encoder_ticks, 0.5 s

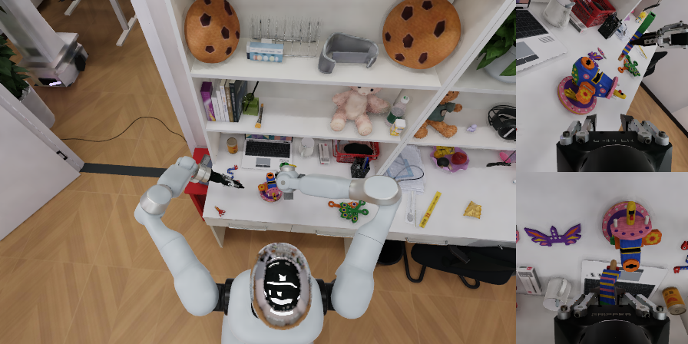R joints 41 66 -90 100 -31 6 -57, 596 -70 229, 58 1 -82, -4 100 -2, 22. L joints -27 -51 110 -56 -104 17 70, 552 141 180, -5 -85 -53, -70 -35 62, 38. Camera -86 42 1442, 49 1 -87, 0 -100 -1
2511,2795,1026,3185,1696,2111,1397,22,1740,1472,3305,1411,865,2238,2839,38

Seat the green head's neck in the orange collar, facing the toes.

2462,2888,1015,3122,1572,2087,1395,0,1740,1472,3305,1411,865,2238,2839,39
